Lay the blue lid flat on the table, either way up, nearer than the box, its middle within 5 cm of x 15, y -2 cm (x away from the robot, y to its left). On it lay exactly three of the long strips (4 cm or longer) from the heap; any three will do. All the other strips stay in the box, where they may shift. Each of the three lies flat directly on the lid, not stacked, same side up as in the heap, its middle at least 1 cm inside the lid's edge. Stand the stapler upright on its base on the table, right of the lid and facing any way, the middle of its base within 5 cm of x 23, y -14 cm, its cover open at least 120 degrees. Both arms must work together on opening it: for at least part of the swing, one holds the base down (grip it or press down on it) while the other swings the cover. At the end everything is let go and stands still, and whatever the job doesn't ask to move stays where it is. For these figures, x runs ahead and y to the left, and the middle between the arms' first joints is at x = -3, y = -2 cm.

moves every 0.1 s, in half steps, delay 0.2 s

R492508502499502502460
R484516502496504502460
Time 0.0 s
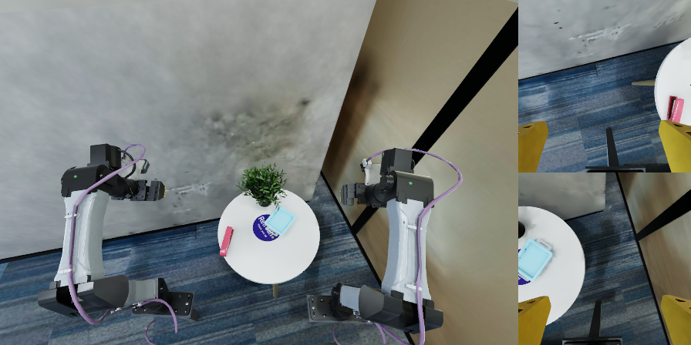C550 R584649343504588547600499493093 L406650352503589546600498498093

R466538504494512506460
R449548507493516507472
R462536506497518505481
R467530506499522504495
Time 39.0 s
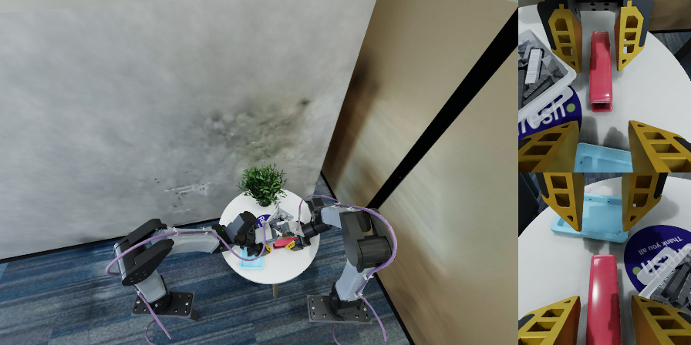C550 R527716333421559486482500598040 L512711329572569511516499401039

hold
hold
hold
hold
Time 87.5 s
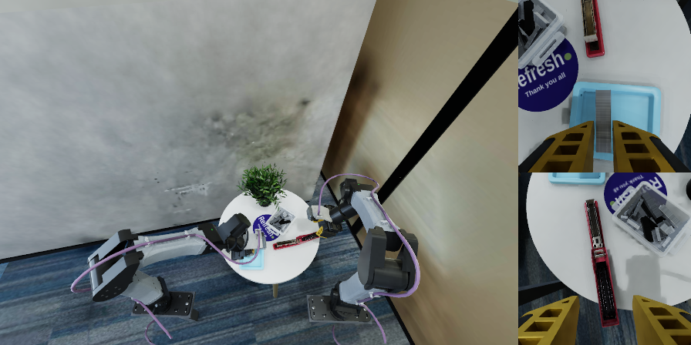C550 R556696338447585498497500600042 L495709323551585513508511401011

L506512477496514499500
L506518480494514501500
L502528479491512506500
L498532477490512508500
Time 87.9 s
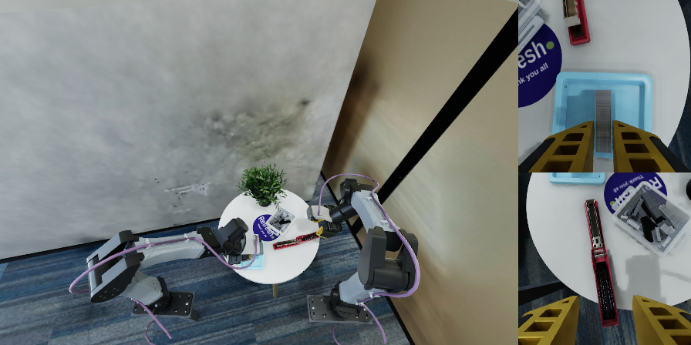C550 R556696338447585498497500600042 L493712320550586511505510401011

L500522478492512504500
L502516479493512503500
L502514479493512503500
L500520478492510504500
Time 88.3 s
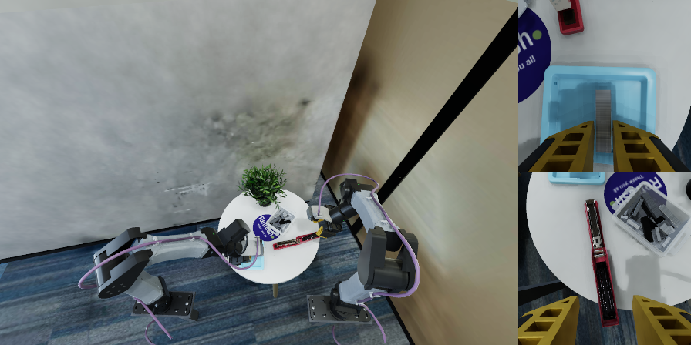C550 R556696338447585498497500600042 L493716320547588508504507400011

L500520478492510504500
L500520478492510504500
L502514479493510503500
L502510479493510500500
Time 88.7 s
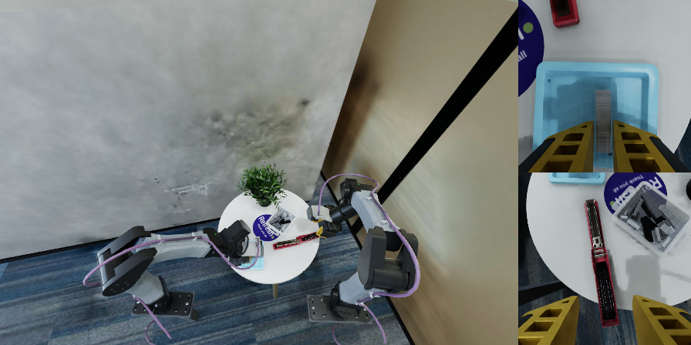C550 R556696338447585498497500600042 L492719320545589507504506400011

L503506481493510500500
L503504481493510500500
L502504482494510501500
L502502482494510501500
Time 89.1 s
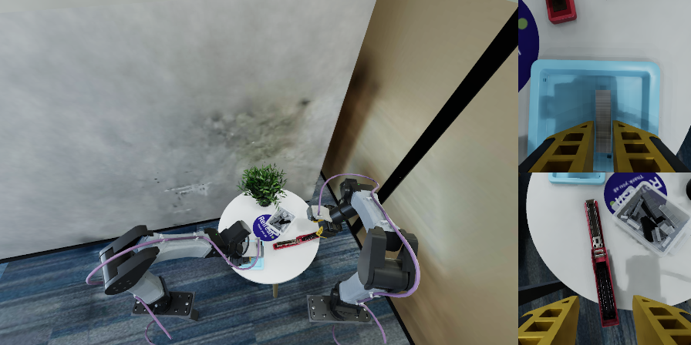C550 R556696338447585498497500600042 L492720320545589506503505400011

L501502484496510499500
L500502486497508501500
L498502492
L497502493
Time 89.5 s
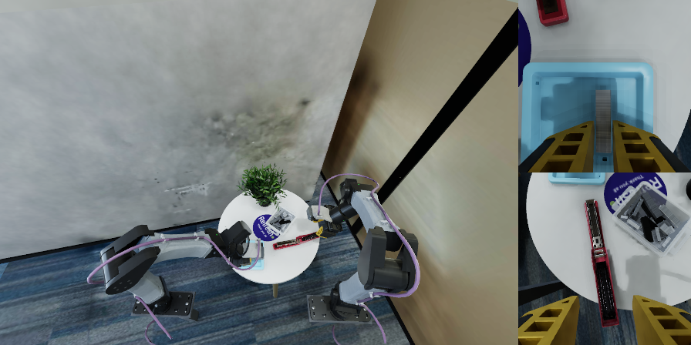C550 R556696338447585498497500600042 L493720318545589504500504400011

L495502497
L496502499
L496502499
L496502499
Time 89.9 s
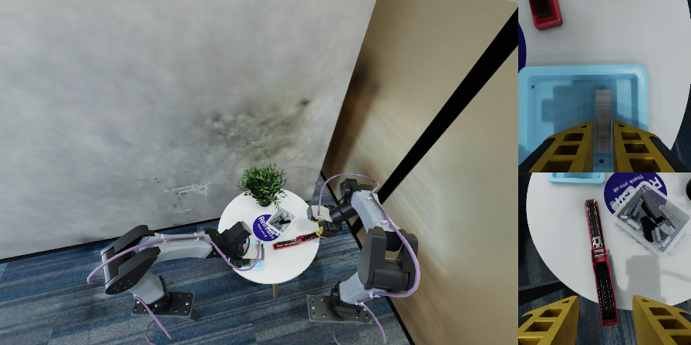C550 R556696338447585498497500600042 L493720317546589502498504400011

hold
hold
hold
hold
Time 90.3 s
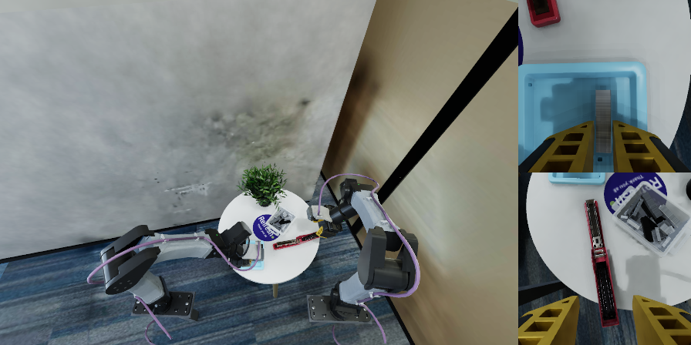C550 R556696338447585498497500600042 L493720317545589502498503400011

R489504505503496499476 L499500502500498500514
R479508510506494502476 L499500502500498500508
R455516523512486503486
R435524536517480507500
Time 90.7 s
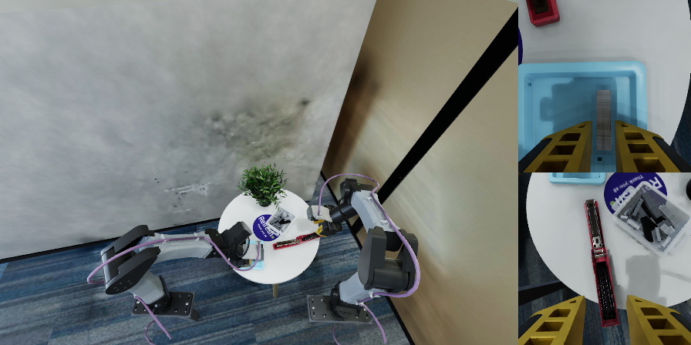C550 R556696339447585498497500600026 L493720317545589502498503400018

R444522530513486509500
R442530533513488509500 L502492501501498498500
R435532538515486510500 L503486502502498497500
R421536545518482512500 L505478503503498495500
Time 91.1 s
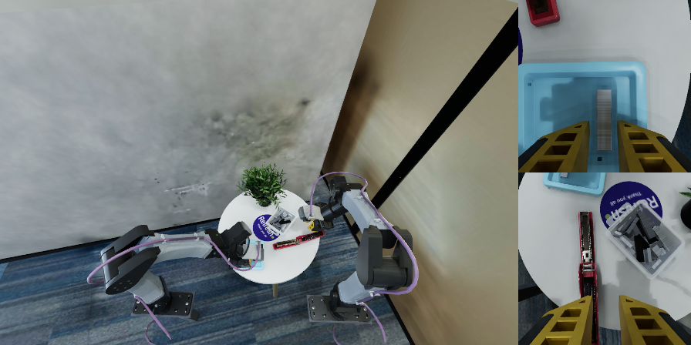C550 R548697343445584500486491599018 L493720317545589502498503400020

R438530535512486511500 L503478502503498495500
R438530538515486510500 L507460504508498488500
R434530540518486510500 L512442508510498482500
R421534545521482512500 L513428509513498477500
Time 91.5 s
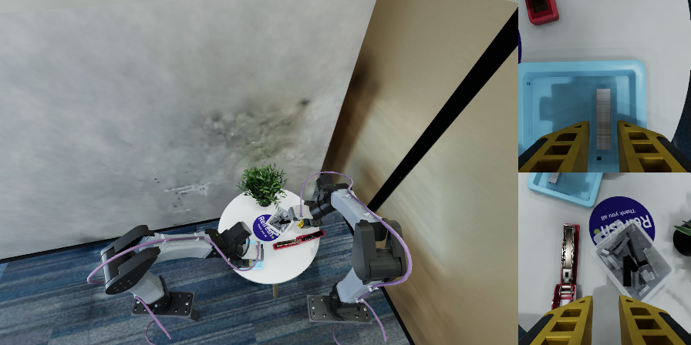C550 R539701347442582500478484596018 L493720317545589502498503400020

R418534546521478512500 L513418509514498476500
R427528547521480512500 L512422508514498476500
R441520545521484512500 L510430507512498479500
R450514546517490511500 L507442504510498482500
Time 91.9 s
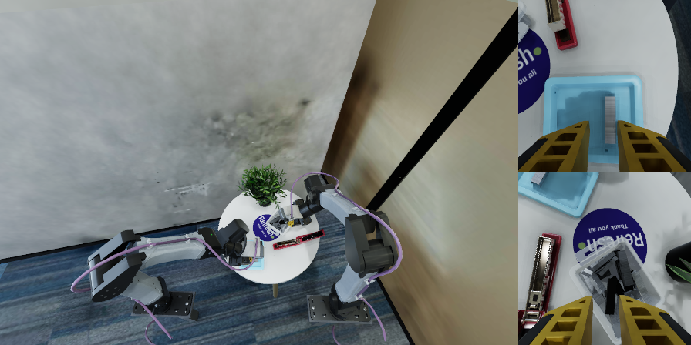C550 R529706351440580500469476592018 L494711318553585507499509400020

R458510544512494508500 L505454503507500486500
R463512540508496506500 L505460503508500488500
R466512532504498505500 L505464503507500490500
R474508524 L505468503505498489500
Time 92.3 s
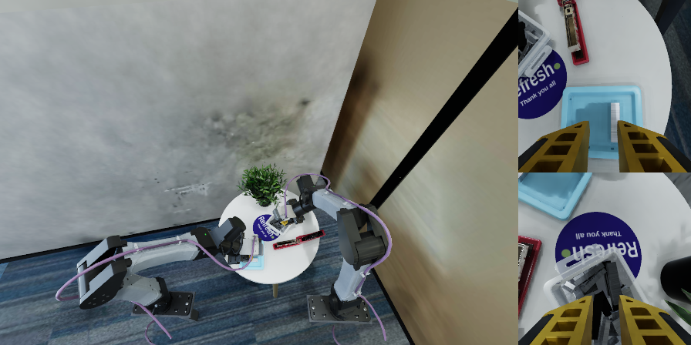C550 R523709355438578500465472589018 L495705319558581510499513401020

R477508523 L505470503504498491500
R477510523501500503500 L505470503506498492500
R476512525 L505472503506500492500
R474514524499498502500 L505472503506498492500
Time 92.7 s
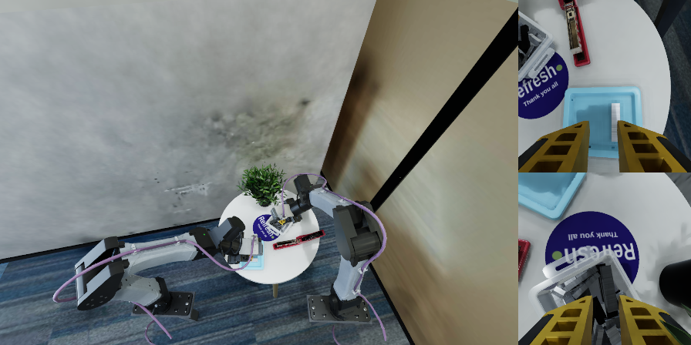C550 R522711356438578499465473589018 L495704319559580511500513401020

R478512519 L507472504506498492500
R482508517 L505476503506500492500
R485506512 L505486503
R487504513 L505494503
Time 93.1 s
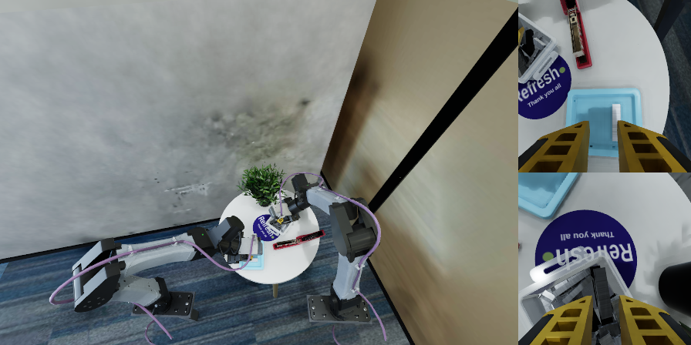C550 R520713358438578498464474589018 L495702319561579512500515401019

R487504513 L502498504
R487504513 L503498502
R488502511 L503498502
R492500509 L503498502
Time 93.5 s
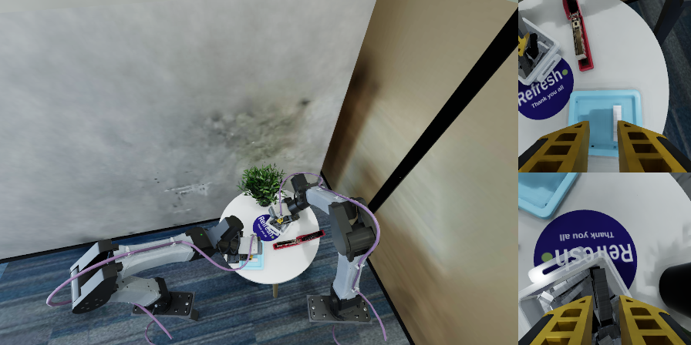C550 R519713358438578498464474590018 L495701319561578512500515401019

R496498507 L503498502
R498498503 L503498502
L503498502
hold
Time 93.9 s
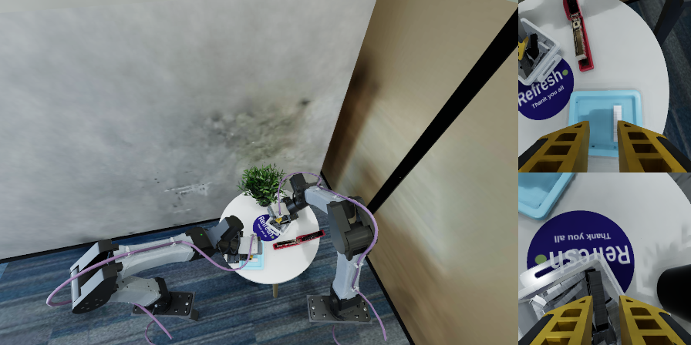C550 R518713359438578498464473589018 L496701319561578512500515401019

hold
hold
hold
R501504496499498502500
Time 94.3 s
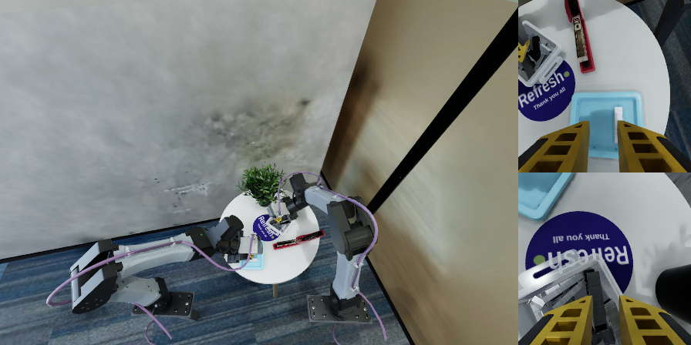C550 R518713359437578498464473589018 L496701319562578513500516401019

R497506493496496502500
R500512493
R502514494496498499500
R502512497
R503510499
R503508499
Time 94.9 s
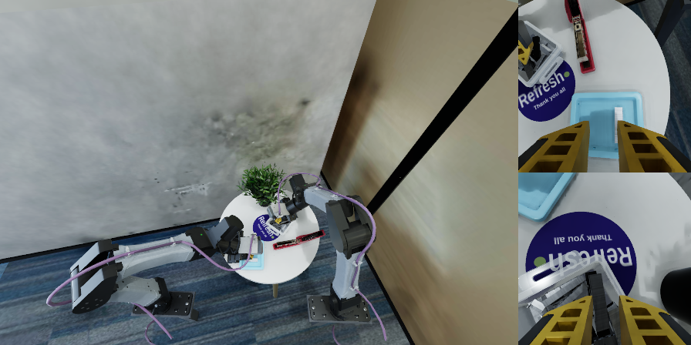C550 R518715359437577496464475590018 L496701319562578513500516401019

R501506498
R501504498
R502504497
R502504497
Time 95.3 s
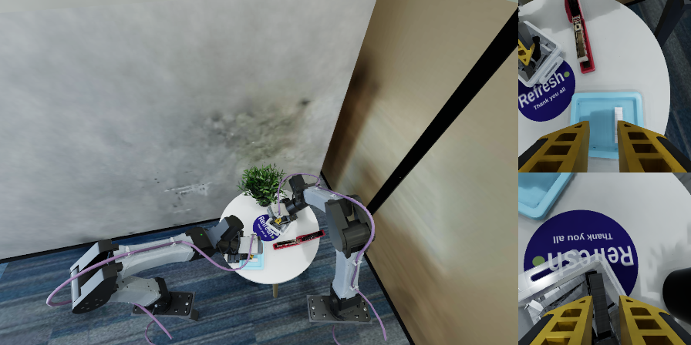C550 R518716359437577496464475590018 L496701319562578513500516401019

R502504497
R502504497
R502504497
R502504497
R502504497
R502504497
R502504497
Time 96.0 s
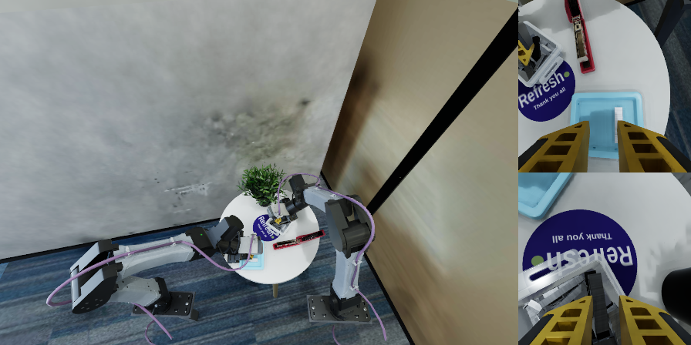C550 R518716359437577496464475590018 L496701319562578513500516401019

R502502497
R506506492495500497500
R509508487492500494500
R507508486492500494500
R506508487493500496500
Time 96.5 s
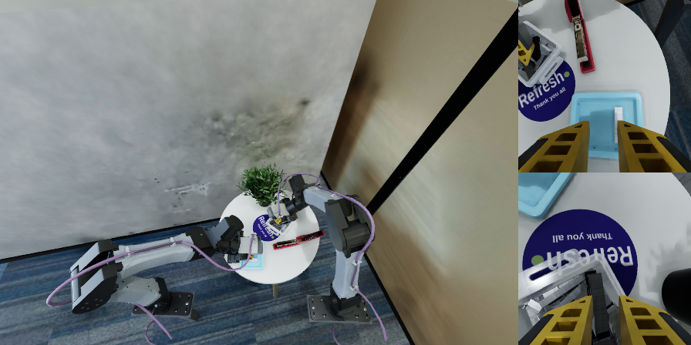C550 R518716359437577496463474589018 L496701319562578513500516401019

R506510492493500496500
R506512492493500496500
R506514492493500496500
R506512492493502496500
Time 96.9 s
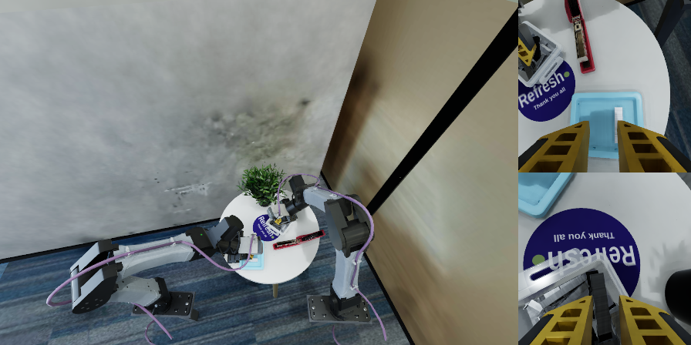C550 R518717359437577495463475590018 L496701319562578513500516401019

R506510492493502496500
R504504493
R504502493
R504502493
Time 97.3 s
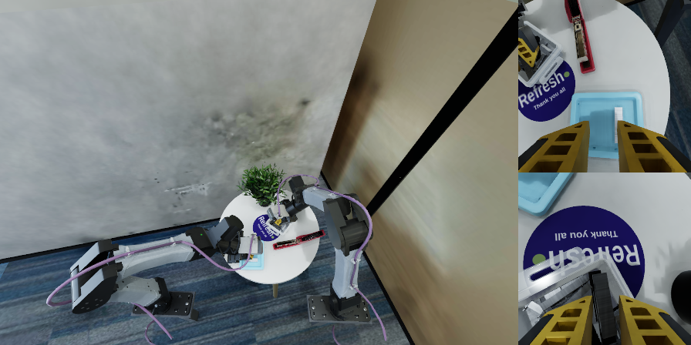C550 R518718359437578494463477590018 L496701319562578513500516401019

R504502493
R504502493
R504502493
R504502493
R503502495
R502502497
hold
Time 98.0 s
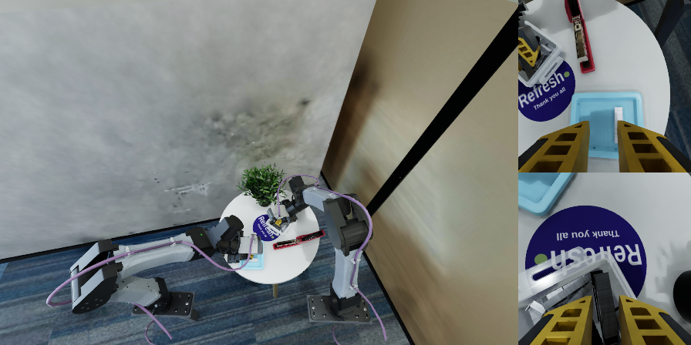C550 R518718358438578494463478590018 L496701319562578513500516401019

hold
hold
R500500500500500500489
R500500500502498501489
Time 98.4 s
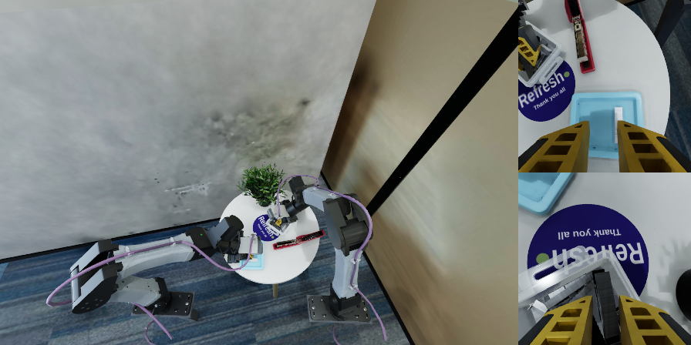C550 R519718358438578493463479591018 L496701319562578513500516401019

R500500500502498501495
hold
R500494500
R499488502503498502504
R498468506509500504500
R496448509515500506490
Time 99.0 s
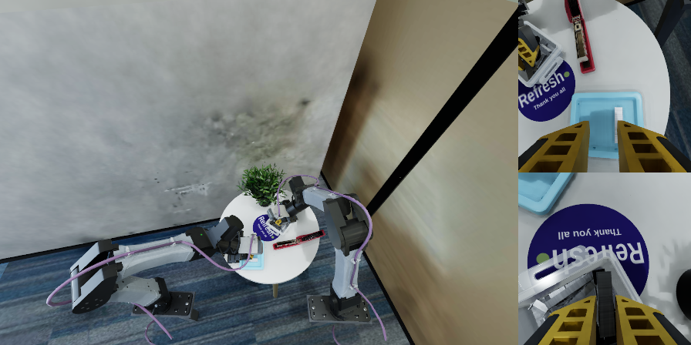C550 R519718358438579493463479591012 L496701319562578513500516401019

R497436512520500506490
R495426514523498508504
R495440514520498506500
R496460509514498505500
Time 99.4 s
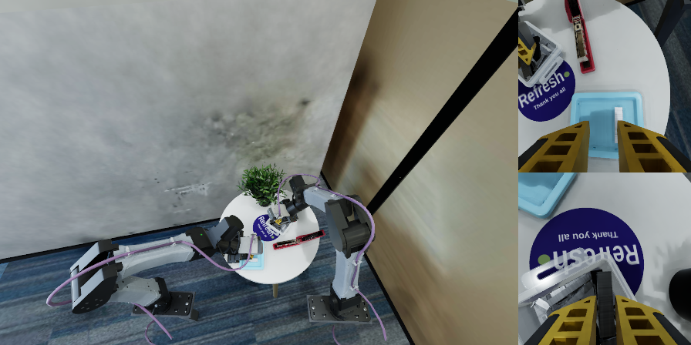C550 R518715358438578496463476590012 L496701319562578513500516401019

R498472506509500504500
R498474506508500503500
R498474506508498503500
R498476506508498503500
R498480506508500503500
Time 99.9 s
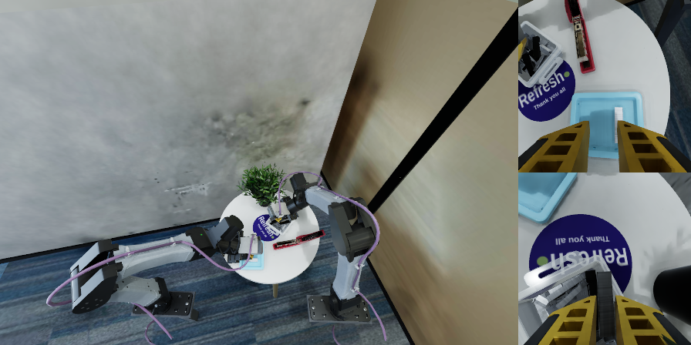C550 R518712359437578499464472589012 L496701319562578513500516401019

R498486506
R498494506
R498500503
R498502503
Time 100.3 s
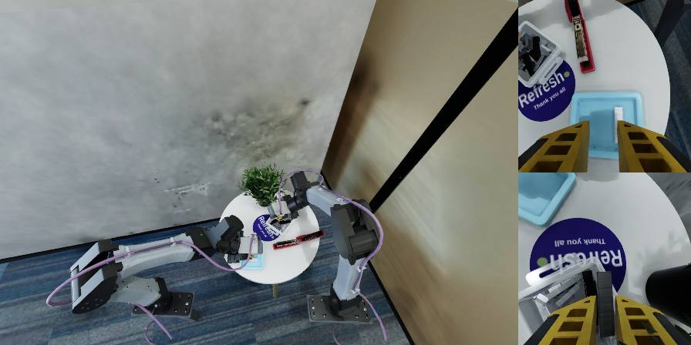C550 R518709359436577501464469588012 L496701319562578513500516401019

R498502503
R498502503
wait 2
L489500505496496502500
L479498510495492504500
R499498487497502501500 L452494521491484506500
R498494477494504498500 L429490529487478508500
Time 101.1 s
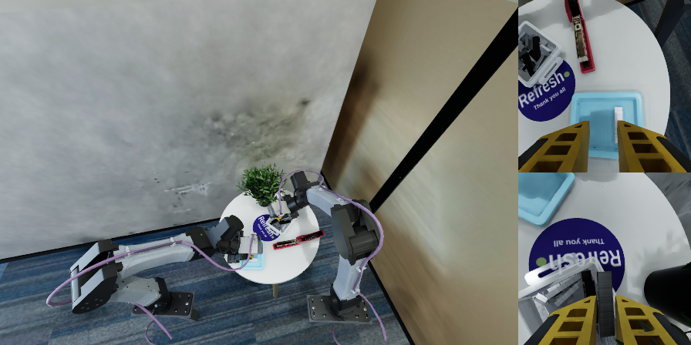C550 R518709359436577501464469588012 L496701319562578513500516401019

R498484457491510499500 L412482537484472509500
R495472446489516498500 L407478531482472509500
R495468443489520498500 L413480521480476508500
R482474442488524499500 L422480515478478507500
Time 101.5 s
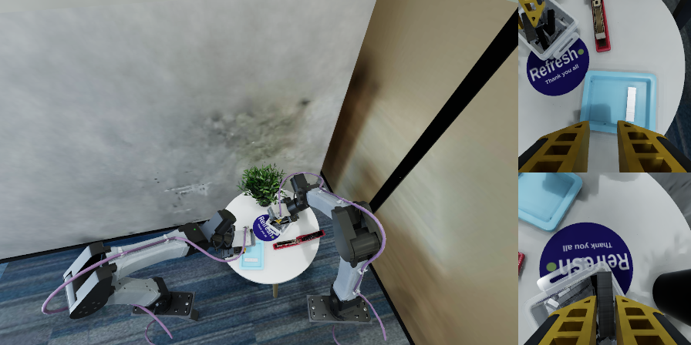C550 R518709355436577500465471589012 L486701325556581517512513401019

R471484439486528500500 L431474513481482504500
R465490445486530500500 L444468511484486502500
R453494456489532502500 L458468505488492499500
R445496467491534506500 L470472499489496498500
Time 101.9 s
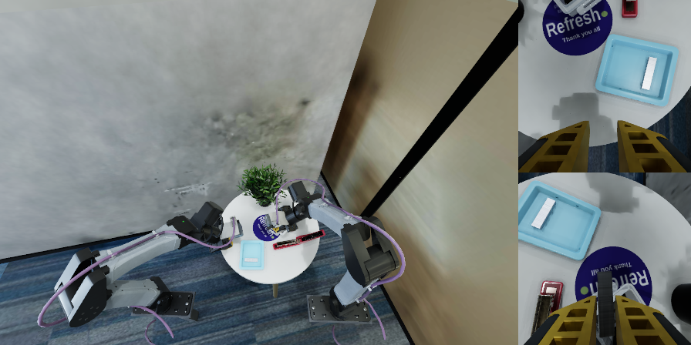C550 R514705342436577500472477593012 L474701330548586518526505404019

R436500469493536507500 L472474498491496496500
R431500473494538508500 L482474498493498496500
R428496478496540509500 L493472496497502493500
R431492487497540512500 L502472494498504492500
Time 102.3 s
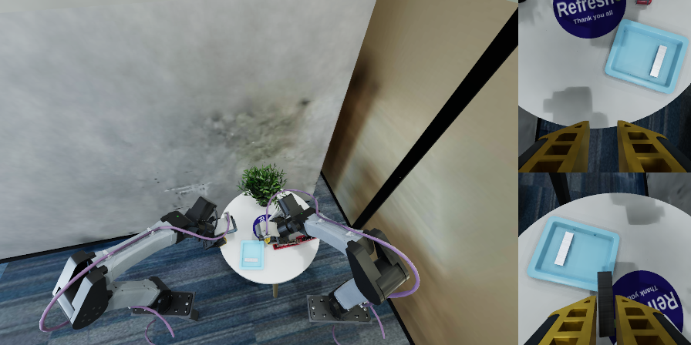C550 R505706331435576500482484597012 L468700332544588516532502405019

R440504493494538508500 L502472494500504493500
R449516497493536503500 L501472496500504493500
R464514507496530502500 L502472497500504493500
R483530515495524497500 L502476497500502493500
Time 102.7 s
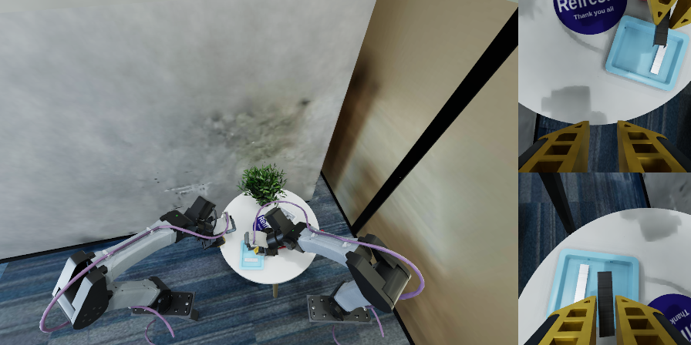C550 R495708323434575504493489599012 L467700332544589515532501405019

R495544521494520491500 L502486497
R502552518493514488500 L501496496
R503550514496510488500
R501540513498508492500
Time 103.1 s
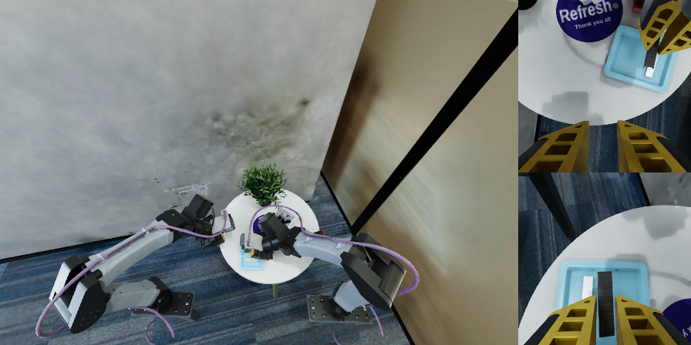C550 R493711321436576505501494600012 L468697332547587515531500405019

R500534514500508493500
R498530513500506493500
R499530512500506493500
R499530512500506493500
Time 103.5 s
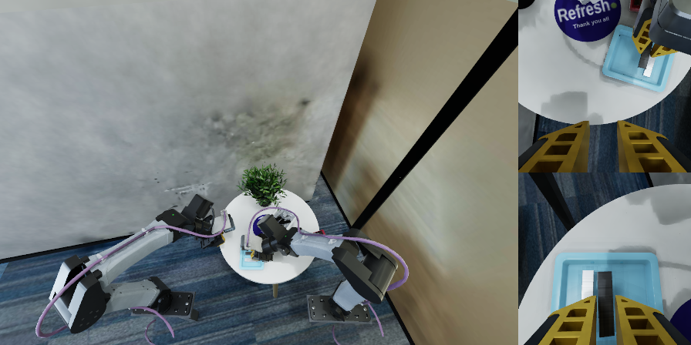C550 R493716321439579504502497600012 L468696331547587515531499405019

R499530512500506493500
R498524513502506494500
R498518513502504497500
R495514514504504498500
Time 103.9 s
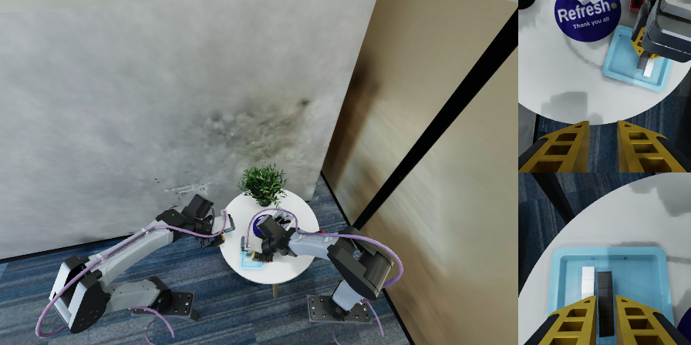C550 R494719321441581502502499600012 L468696331547587515531499405019

R495512514504504498500
R495514514502504497500
R497512512502504497500
R497510512
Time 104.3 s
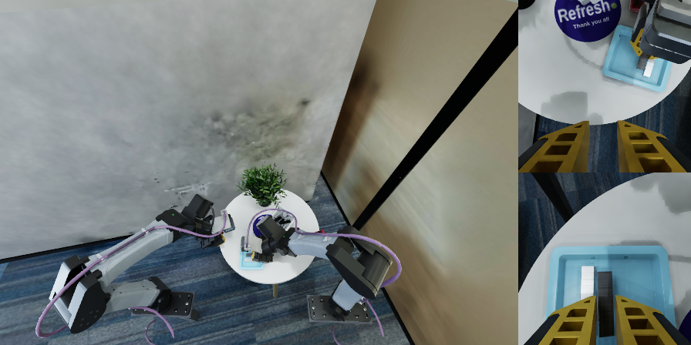C550 R494720321441581502502499600012 L468696331547587515531499405019

R497502512
R497500508
R498500506
R498498503
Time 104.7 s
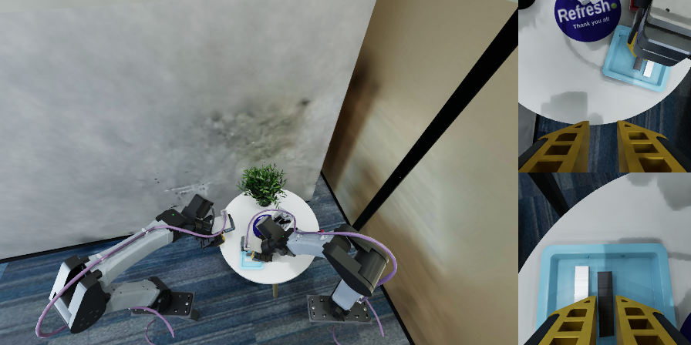C550 R494721322442581503504498600012 L468696331547587515531500405019

R498498503
hold
hold
hold
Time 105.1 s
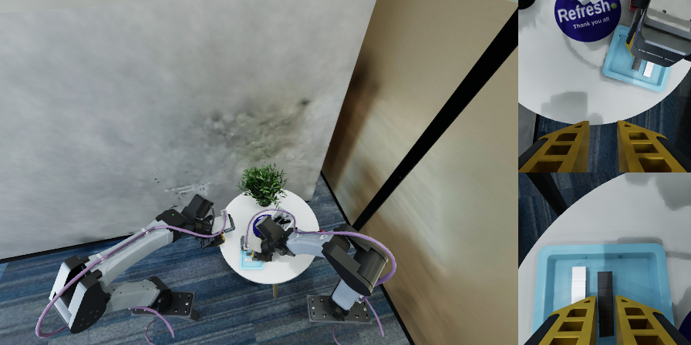C550 R494721322442582504504498600012 L468696331547587515531500405019

hold
hold
R501498498500500500514 L499502502500500500505
R501498498500500500506 L499502502500500500505
hold
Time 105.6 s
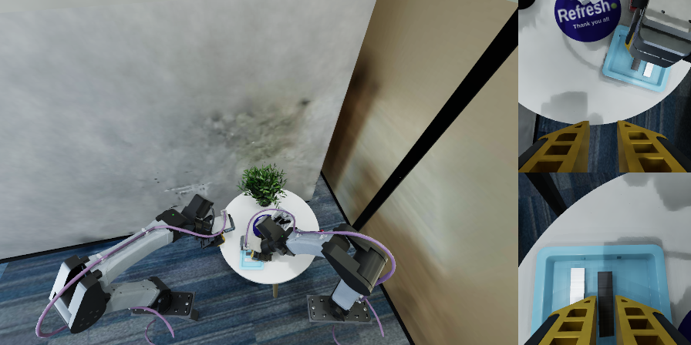C550 R493721323442582504504498600013 L468696331547587515531500405020

hold
hold
hold
hold
